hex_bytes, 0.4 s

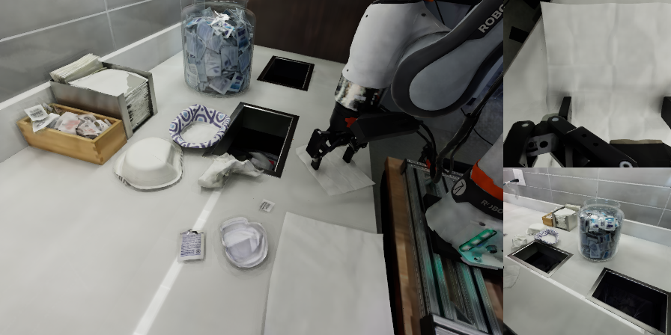R 234 398 482, 1 100 1, -93 1 -37, 88. Camera 401, 7 66 74, 99 -11 0

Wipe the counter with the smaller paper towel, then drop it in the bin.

7E881F7AC7CC7DC8160B6
